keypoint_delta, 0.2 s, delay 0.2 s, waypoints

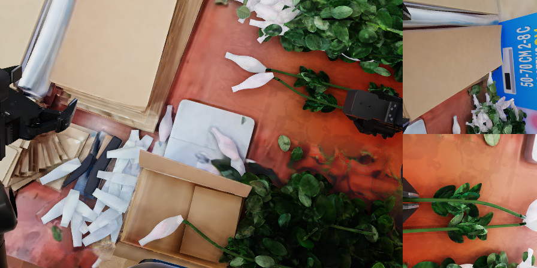R 331 965 252, -33 89 33, 26 -25 93, 6. L -257 757 245, 42 57 71, 86 1 -51, 107. Camera 1002, 0 98 20, 100 0 0

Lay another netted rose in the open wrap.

R501452495501499505499501497
